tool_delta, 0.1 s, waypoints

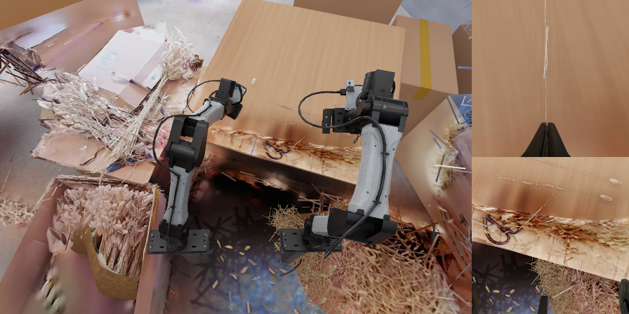R 318 637 457, 1 86 50, 100 0 -2, 98. L -5 896 729, 22 76 61, 86 15 -49, 1. Camera 1455, 1 88 47, 100 -1 0

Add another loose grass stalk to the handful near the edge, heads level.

R500500500 L492508468536499447499
